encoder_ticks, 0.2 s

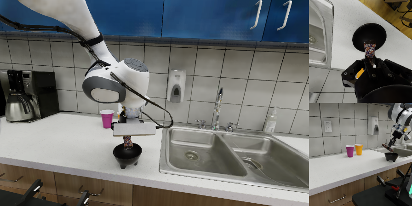R joints 7 -15 -39 -158 41 156 -101, 398 -181 113, 42 22 -88, -48 88 0, 24. Camera -86 -359 390, 97 13 -23, 14 -99 7
2127,1878,1606,249,2515,3824,901,24

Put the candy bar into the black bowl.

2130,1879,1604,248,2523,3825,895,0
